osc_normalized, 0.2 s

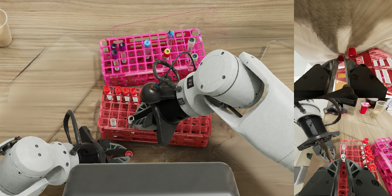R 340 36 88, 3 67 -74, 100 -6 -1, 11. L 289 49 13, 30 -68 -66, 91 41 0, 15. Camera 6 -4 859, 45 1 -89, 0 -100 -1

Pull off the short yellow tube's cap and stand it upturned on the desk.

[0.002, 0.003, -0.002, 0.000, 0.000, 0.000, 1.00, 0.000, 0.000, 0.000, 0.000, 0.000, 0.000, 1.00]
